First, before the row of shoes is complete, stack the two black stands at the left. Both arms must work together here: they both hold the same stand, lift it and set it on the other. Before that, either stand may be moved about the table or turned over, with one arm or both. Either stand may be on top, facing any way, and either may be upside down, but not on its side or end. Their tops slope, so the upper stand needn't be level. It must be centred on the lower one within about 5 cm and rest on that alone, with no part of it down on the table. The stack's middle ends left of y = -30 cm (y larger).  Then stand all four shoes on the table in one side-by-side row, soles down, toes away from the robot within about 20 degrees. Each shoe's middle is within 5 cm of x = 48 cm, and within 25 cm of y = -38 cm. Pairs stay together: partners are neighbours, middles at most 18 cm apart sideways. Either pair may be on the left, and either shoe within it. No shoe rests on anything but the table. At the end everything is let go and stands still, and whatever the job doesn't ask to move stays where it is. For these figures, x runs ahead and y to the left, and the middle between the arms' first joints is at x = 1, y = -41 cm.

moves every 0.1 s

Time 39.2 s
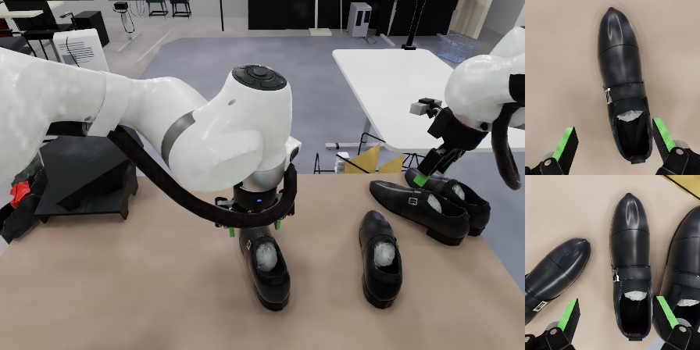C539 R600622395485598512582505557088e606521273 L497624358497599517598499521087e414524269

R512500500500500497500 L509503496498498500500
R514501500500500496500 L511502496498498500500
R511500500 L509502498498498500500
R509500500500500498500 L507502498
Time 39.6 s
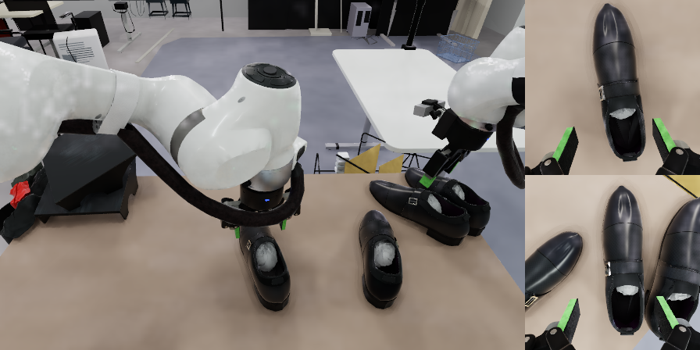C539 R604622395489599512581502558088e606521273 L500624357497599515597499523087e415525271

R510500500500500498500 L507502496498498500500
R510500500500500497500 L508502497
R508500500 L508502498
R506500500 L505503498
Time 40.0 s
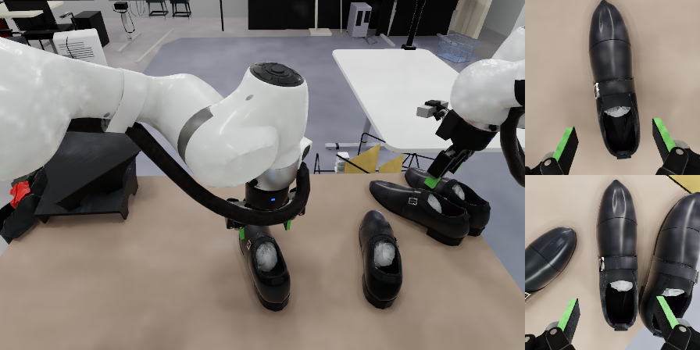C539 R607622395491599511581501558088e606521273 L502624357497599514597500524087e416525273

R504499501 L503503497
R502499501 L501502499
R502499501 L501502499
L501502499
L501502498
L501501499
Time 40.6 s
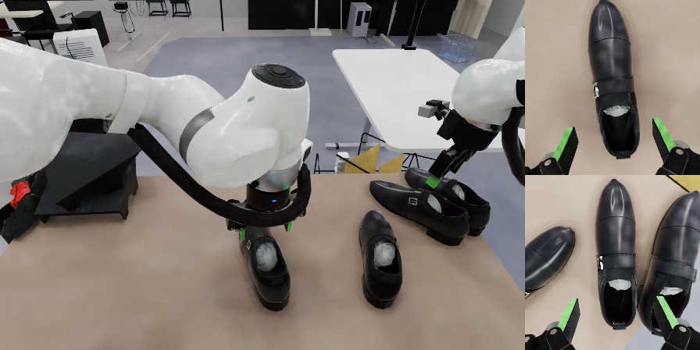C539 R607622395491599512581500558088e606521273 L502625356497599514597500525087e417525273

hold
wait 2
R498513503 L501513501
R496527506 L500525503
R494536508 L500533506500499500500
